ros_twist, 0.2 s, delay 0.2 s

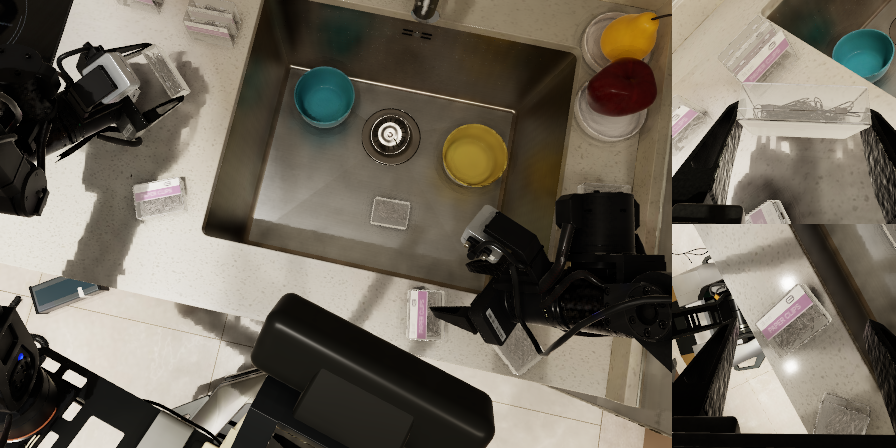R 319 -91 318, -17 53 -83, 89 -27 -36, 74. L 398 372 299, 85 -29 -44, -46 -81 -36, 67. Camera 241 33 903, 14 7 -99, 45 -89 0

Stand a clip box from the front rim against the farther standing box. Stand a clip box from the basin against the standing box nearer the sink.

right_twist: {linear: {x: -0.013, y: -0.106, z: -0.023}, angular: {x: -0.27, y: -0.08, z: -0.02}}
right_gripper: {position: 0.075}
left_twist: {linear: {x: 0.054, y: 0.128, z: -0.017}, angular: {x: -0.29, y: 0.14, z: 0.65}}
left_gripper: {position: 0.054}
